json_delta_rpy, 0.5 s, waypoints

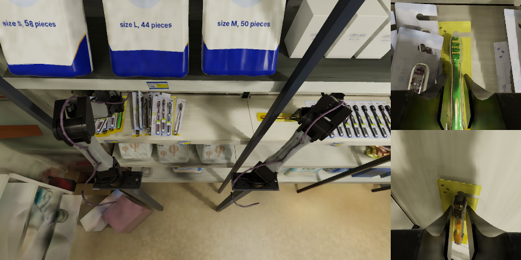R 342 -572 19, 37 2 -93, -93 1 -37, 17. L 400 370 23, 75 2 -66, 2 -100 0, 20. Camera -197 -26 898, 46 -1 -89, 1 -100 2

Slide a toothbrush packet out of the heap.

{"right": {"position": {"x": 1.6, "y": -0.2, "z": 0.2}, "rotation": {"roll": -0.5, "pitch": -0.2, "yaw": 0.3}, "grip": 0.00}, "left": {"position": {"x": -2.1, "y": -5.3, "z": 2.7}, "rotation": {"roll": 0.1, "pitch": -0.2, "yaw": 0.0}, "grip": 0.28}}
